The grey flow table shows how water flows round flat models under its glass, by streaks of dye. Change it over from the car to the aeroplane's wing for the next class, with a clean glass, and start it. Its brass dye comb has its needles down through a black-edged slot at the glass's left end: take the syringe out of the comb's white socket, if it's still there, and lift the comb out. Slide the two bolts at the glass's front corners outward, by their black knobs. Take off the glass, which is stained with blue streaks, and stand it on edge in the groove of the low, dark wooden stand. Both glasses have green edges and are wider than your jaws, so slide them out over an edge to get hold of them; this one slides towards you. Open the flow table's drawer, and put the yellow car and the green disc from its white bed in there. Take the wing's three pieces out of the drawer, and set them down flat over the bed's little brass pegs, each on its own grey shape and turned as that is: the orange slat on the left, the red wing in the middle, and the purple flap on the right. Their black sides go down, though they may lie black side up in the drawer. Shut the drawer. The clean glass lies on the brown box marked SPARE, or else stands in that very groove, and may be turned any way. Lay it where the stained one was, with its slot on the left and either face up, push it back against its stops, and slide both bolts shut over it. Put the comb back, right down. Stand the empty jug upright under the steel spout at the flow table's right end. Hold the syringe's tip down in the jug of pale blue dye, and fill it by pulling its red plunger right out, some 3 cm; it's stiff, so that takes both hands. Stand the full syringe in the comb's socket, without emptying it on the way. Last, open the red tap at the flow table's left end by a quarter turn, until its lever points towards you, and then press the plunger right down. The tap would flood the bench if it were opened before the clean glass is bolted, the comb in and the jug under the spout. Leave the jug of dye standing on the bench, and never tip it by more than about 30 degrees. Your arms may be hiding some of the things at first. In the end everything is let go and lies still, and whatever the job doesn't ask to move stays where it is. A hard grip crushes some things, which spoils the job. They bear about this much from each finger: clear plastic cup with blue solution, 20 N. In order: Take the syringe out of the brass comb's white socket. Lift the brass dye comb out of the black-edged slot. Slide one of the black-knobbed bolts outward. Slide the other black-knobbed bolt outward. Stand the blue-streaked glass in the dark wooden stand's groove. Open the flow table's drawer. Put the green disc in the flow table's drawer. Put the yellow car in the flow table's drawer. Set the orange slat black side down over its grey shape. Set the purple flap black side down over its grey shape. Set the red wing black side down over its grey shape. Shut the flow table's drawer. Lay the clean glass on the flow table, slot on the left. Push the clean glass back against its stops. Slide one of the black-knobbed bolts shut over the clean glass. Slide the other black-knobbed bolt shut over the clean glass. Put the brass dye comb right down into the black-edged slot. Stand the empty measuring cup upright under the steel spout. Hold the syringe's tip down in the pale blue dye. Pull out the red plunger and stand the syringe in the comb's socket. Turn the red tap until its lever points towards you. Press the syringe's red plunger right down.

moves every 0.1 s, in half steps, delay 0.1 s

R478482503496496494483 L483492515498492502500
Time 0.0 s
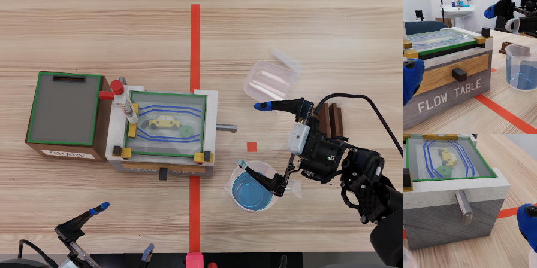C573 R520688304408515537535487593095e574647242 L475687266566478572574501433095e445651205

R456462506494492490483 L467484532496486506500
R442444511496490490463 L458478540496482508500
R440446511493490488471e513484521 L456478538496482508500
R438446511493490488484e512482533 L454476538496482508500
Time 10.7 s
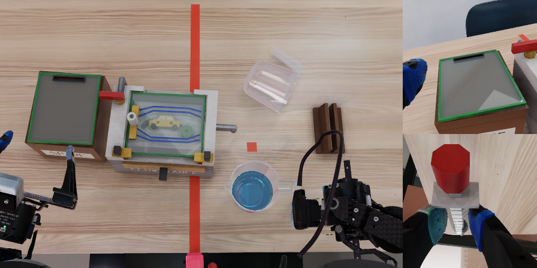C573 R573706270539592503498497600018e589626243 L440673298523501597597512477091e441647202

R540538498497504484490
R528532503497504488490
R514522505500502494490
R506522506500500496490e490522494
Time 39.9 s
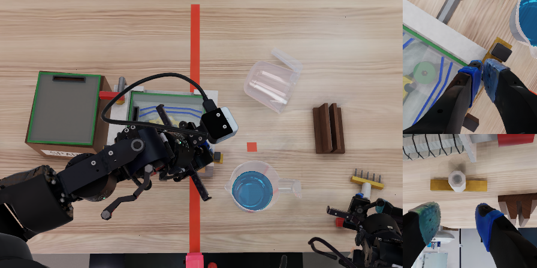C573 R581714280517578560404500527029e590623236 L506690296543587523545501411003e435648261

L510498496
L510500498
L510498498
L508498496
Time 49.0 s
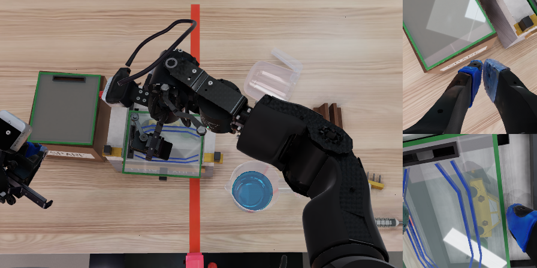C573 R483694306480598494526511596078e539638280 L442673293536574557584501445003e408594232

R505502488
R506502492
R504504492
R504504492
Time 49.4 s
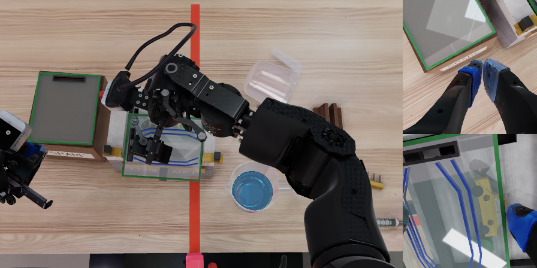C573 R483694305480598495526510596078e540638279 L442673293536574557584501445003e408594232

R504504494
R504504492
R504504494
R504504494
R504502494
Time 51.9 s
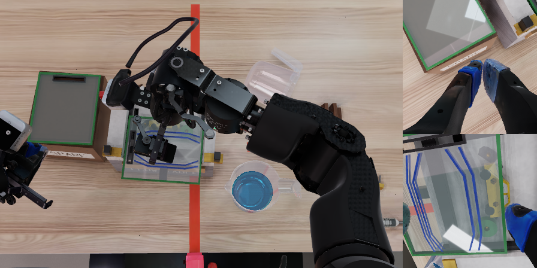C573 R485688303480598495523510597074e543637280 L442673293536574557584501445003e408594232

R506480508537488510490e546500492
R508482508541484510486
R506484508541484512491
R506488506541484512487
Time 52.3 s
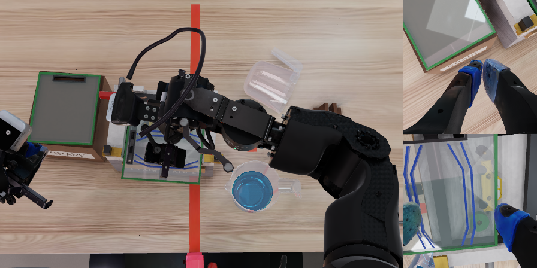C573 R486686302475596513514491599057e551638278 L442673293536574557584501445003e408594232

R506486506541484512492e538524464
R508486506539484512488e536530456
R504486502537484514492
R508486502539484514489
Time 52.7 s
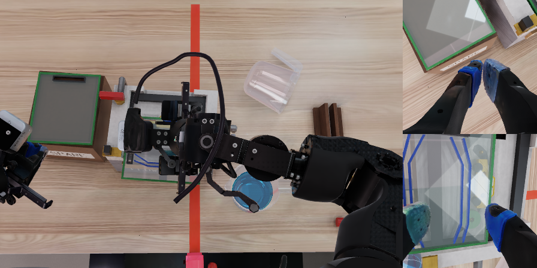C573 R488686301466589532504468595042e558642271 L442673293536574557584501445003e408594232

R510486504539484512493
R514488501539484510493e539516446
R514486501541484512500e539518438
R516488493537486512500
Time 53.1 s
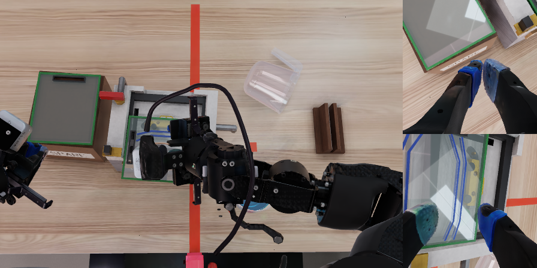C573 R490685300456576547496446584032e566643263 L442673293536574557584501445003e408594232

R522488493539486510500
R520486491541486510500
R521490485538484508500e535496440
R517490479538484506500e529500435
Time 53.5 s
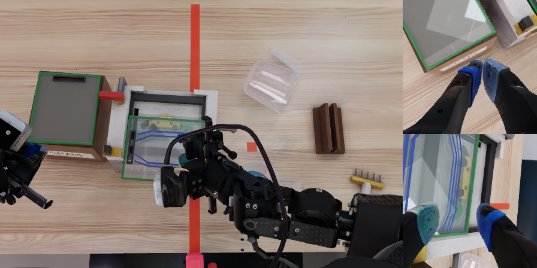C573 R494683297446560559494427568031e574643254 L442673293536574557584501445003e408594232

R519492473538488506500
R508498468534490504500
R500504468528490501500
R493502472522490499500e496512458
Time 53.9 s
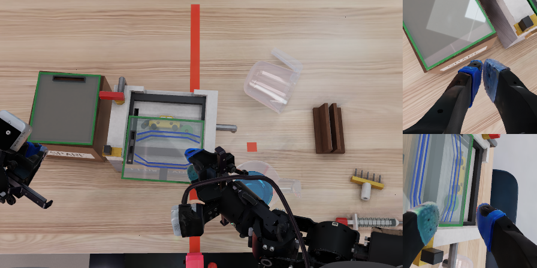C573 R497683291440543567493413549031e578643244 L442673293536574557584501445003e408594232

R491496480520492501500e494514456
R494494490512496501500
R490492492510496502500
R488488499514496501500
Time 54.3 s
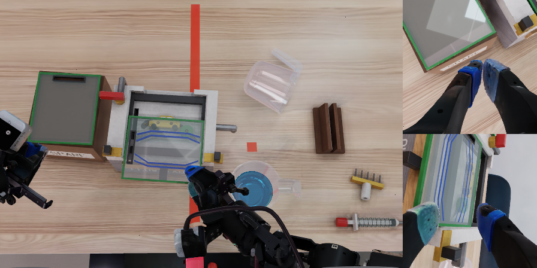C573 R497685286438539568490410543031e577644237 L442673293536574557584501445003e408594232

R488488497514496503500e489512473
R486490493512494501500e488512469
R488492493512496501500
R490494496510496502500
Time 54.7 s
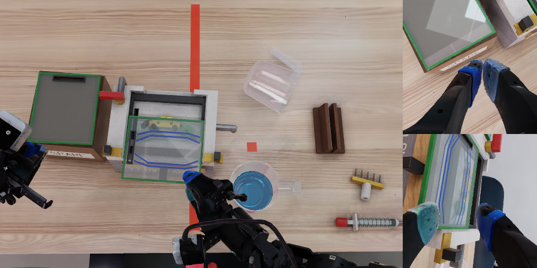C573 R496685283438536569490408539031e576645234 L442673293536574557584501445003e408594232

R492490504510496502500
R492486508508496502500
R490486510508496502500
R490486510508496502500
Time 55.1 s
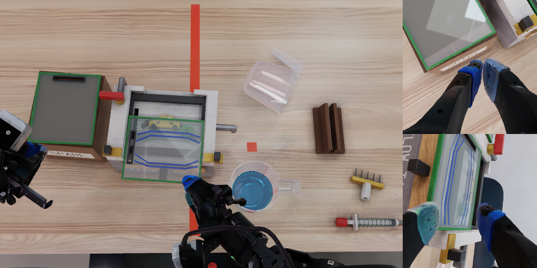C573 R496686282438535570490408538031e576646232 L442673293536574557584501445003e408594232

R492486510508496502500
R494490508506498500500
R498492508
R498494504
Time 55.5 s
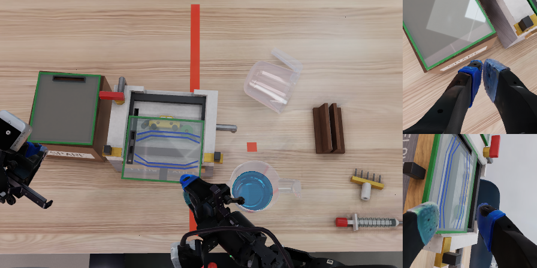C573 R495685283436534570490407536031e576646233 L442673293536574557584501445003e408594232

hold
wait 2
R504516494508500506500
R505534488515500513500
R509554484515500513500
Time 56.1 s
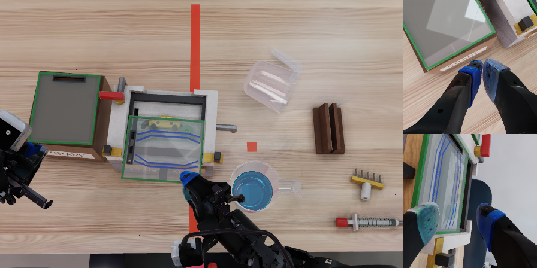C573 R495685284436526572494405530031e575647232 L442673293536574557584501445003e408594232

R507558482513500511500
R498542494508500508500e465524478
R486528501504500504500e467522482
R481510517
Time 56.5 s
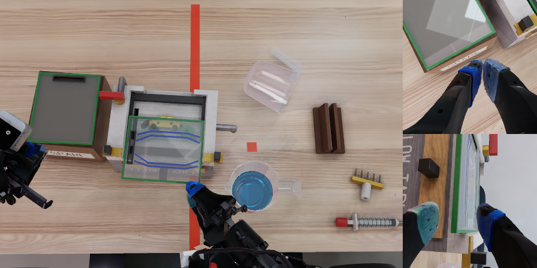C573 R496693283434516573500402521031e570651230 L442673293536574557584501445003e408594232

R475506521
R473500527
R475498527
R479498523
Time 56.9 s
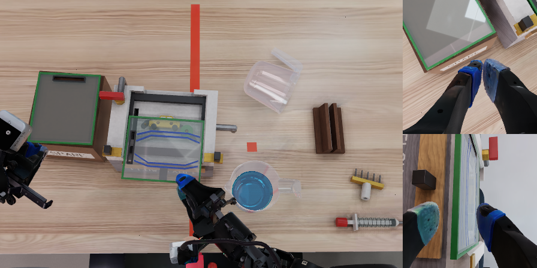C573 R491694286434514574501402520031e566653231 L442673293536574557584501445003e408594232

R489500515
R496492506498500502487
R500484500498500500487e503496486
R500476498500500500487e507496484
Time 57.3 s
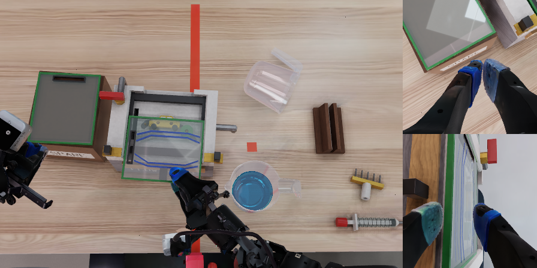C573 R489694289434515574502402521025e564655232 L442673293536574557584501445003e408594232

R504478498500500502493
R502488496500500502484
R504496498500500500487
R502500498498500500495
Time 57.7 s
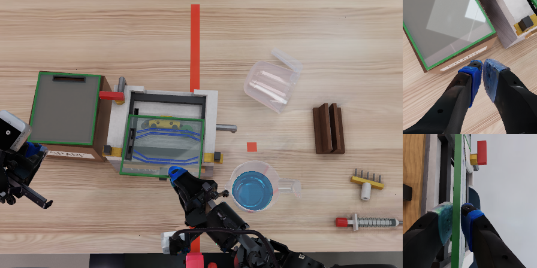C573 R489690289434514574502402520005e565654231 L442673293536574557584501445003e408594232

R502502496
R502502496
R502502496
R502504498
R502504498
hold
R500480498
R500458498
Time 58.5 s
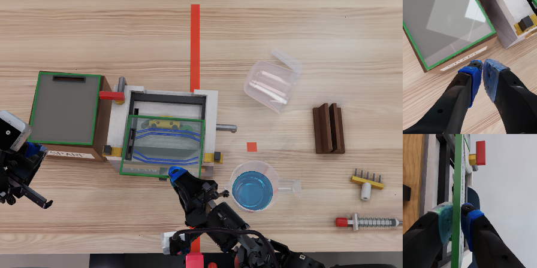C573 R489689289434515573502402521005e566653230 L442673293536574557584501445003e408594232

R506450502500502502496
R514450509504504506496
R525464515500508508496
R531472515498510510496
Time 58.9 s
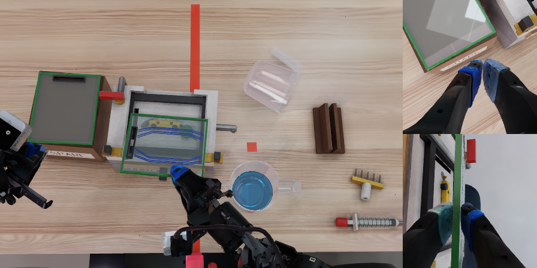C573 R490684288434517574502403524005e569651230 L442673293536574557584501445003e408594232

R551476520493516514496
R565474525491520518496
R545480520496514510496
R543482518495514512496
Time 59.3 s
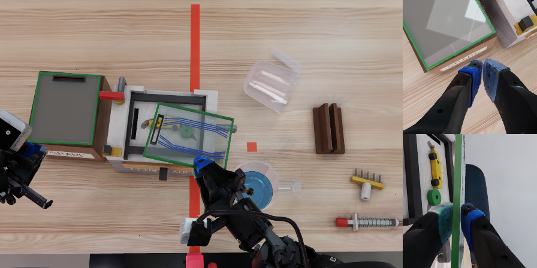C573 R501681292443518580515406532005e574647228 L442673293536574557584501445003e408594232

R555482523489520521496
R545482522495516512496
R545484520495514512496
R553482523491520520496e511484481
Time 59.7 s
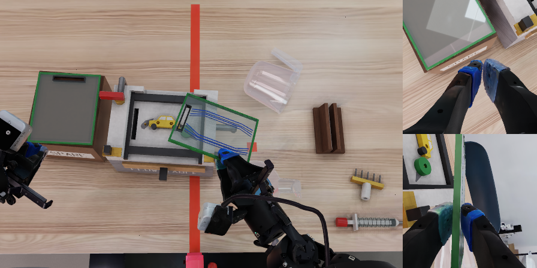C573 R510680295451521584528412538005e577643227 L442673293536574557584501445003e408594232

R569484529487526521496e513480477
R567486527485526523496
R561488523485524521496
R561484525487524521496
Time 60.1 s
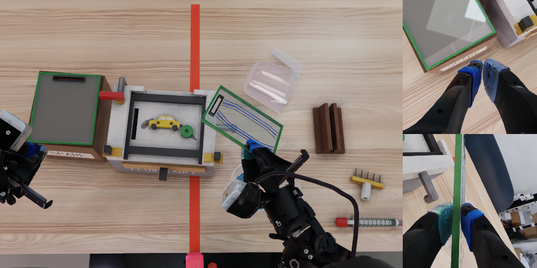C573 R522680299463527589548423543005e580640224 L442673293536574557584501445003e408594232

R559482525489524521496
R559484525489524521496e505486484
R557484525487524521496e501490480
R555486523487526521496
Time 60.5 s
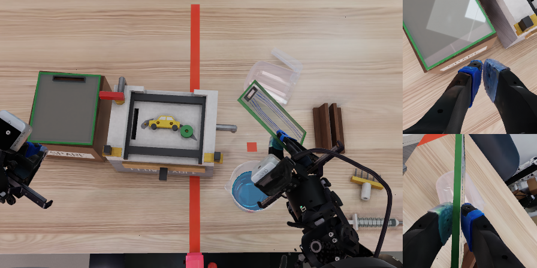C573 R535680303474535590566438542005e583636223 L442673293536574557584501445003e408594232

R551488520485524521496
R553488521485524521496
R551486522487524519496
R549486520487524519496
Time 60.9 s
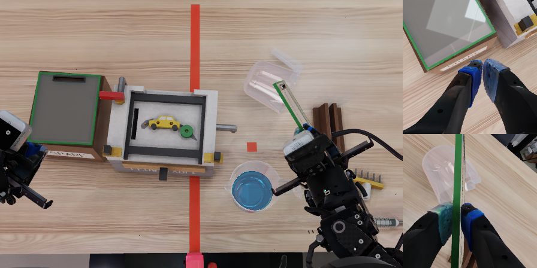C573 R545680306485545588582456536005e584634222 L442673293536574557584501445003e408594232

R547486520487524519496
R547486522487524519496
R545486522485524519496
R545486520485524519496
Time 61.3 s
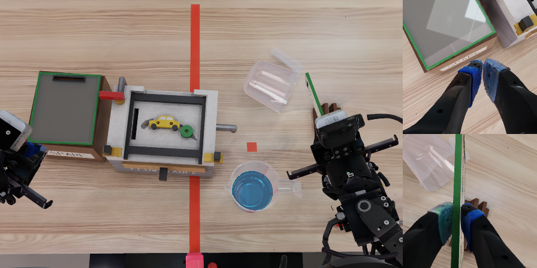C573 R555681308494556583593474525005e585632222 L442673293536574557584501445003e408594232

R543486522487524519496
R543486522489524519496
R539486522489524517496
R537486522489522515496
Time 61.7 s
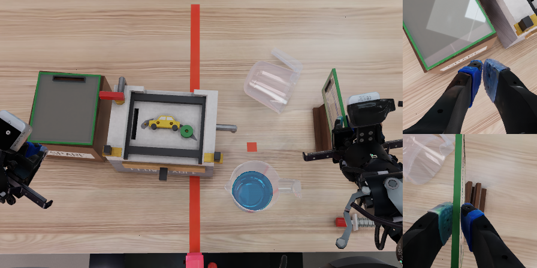C573 R562681309498567574599491511005e585631223 L442673293536574557584501445003e408594232

R525486521494516510496
R521486519500512506496
R513496515502508504496
R511504514
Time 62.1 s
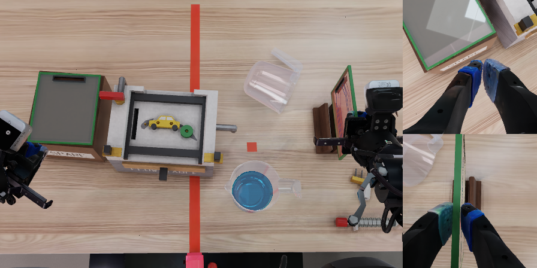C573 R566681311500572569600499501005e585632225 L442673293536574557584501445003e408594232

R504502510
R500502508
R500504510
R500506510
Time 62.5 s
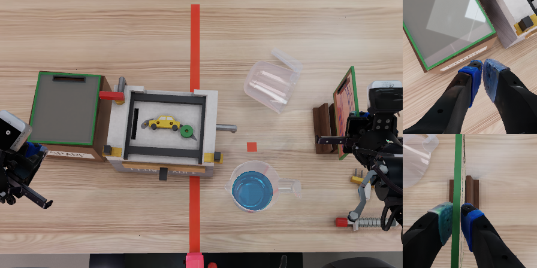C573 R567683311501572569600500499005e585633225 L442673293536574557584501445003e408594232

R500508510
R498504510
R500498510
R500492510
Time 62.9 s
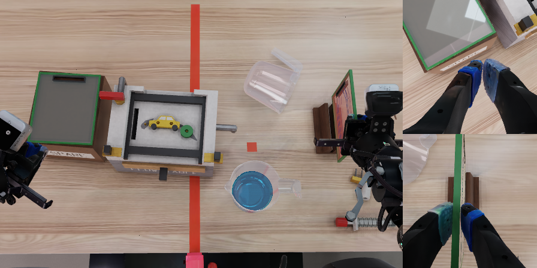C573 R567686311501573569600500499005e584635225 L442673293536574557584501445003e408594232

R500490510
R500492510
R500492510
R500494506
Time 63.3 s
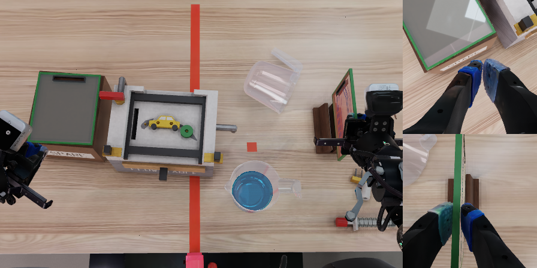C573 R568686311501572569600500499005e584635225 L442673293536574557584501445003e408594232

R500496502
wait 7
R498504506
R496508510
R496506508
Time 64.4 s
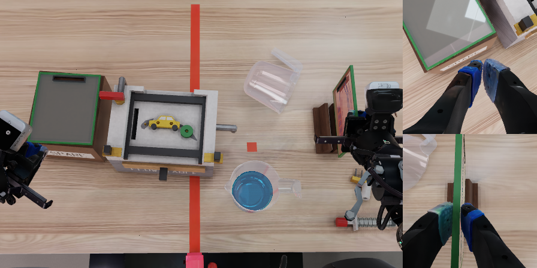C573 R568685313501570571600499499005e584635226 L442673293536574557584501445003e408594232

R496508504
R498512502
R498516502
R498518500
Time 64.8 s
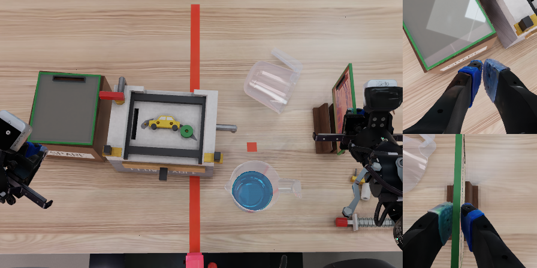C573 R568687314501570571600499499005e583637226 L442673293536574557584501445003e408594232

R498512500
R498508500
hold
hold
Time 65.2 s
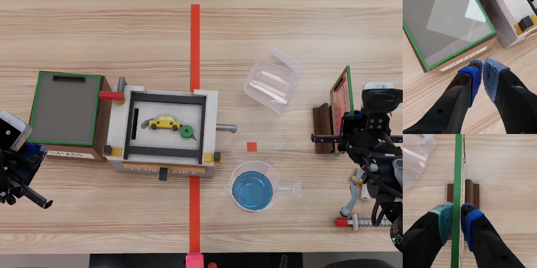C573 R567688314501571571600499499005e582637227 L442673293536574557584501445003e408594232

hold
R498508498
R498512500
R500516500
R498516500
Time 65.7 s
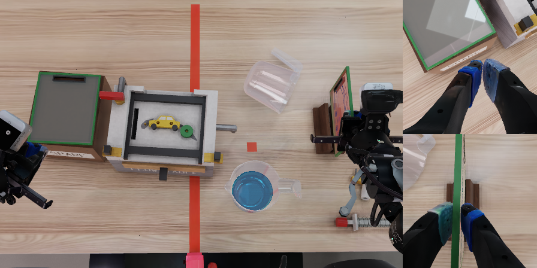C573 R567689314501571571600499499005e582638227 L442673293536574557584501445003e408594232

R500518500
R498518500
R500518500
R500510500
